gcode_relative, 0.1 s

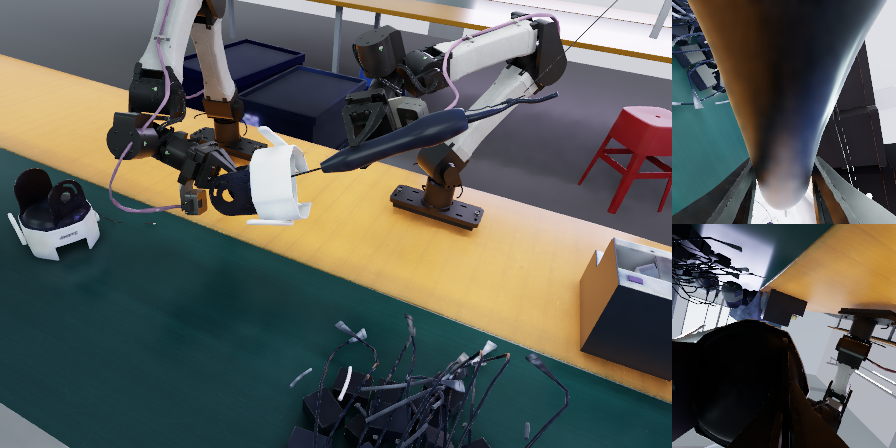R 314 -9 155, -17 94 -30, -91 -26 -31, 3. L 281 194 260, 95 16 -26, 29 -33 90, 35. Camera 881 421 580, -75 -32 -58, -44 90 7

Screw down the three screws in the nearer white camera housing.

T1 G91 G1 X0.0 Y0.0 Z0.0 A0.0 B0.0 C0.0 S0.0
T2 G91 G1 X0.0 Y0.0 Z0.0 A0.0 B0.0 C0.0 S0.0
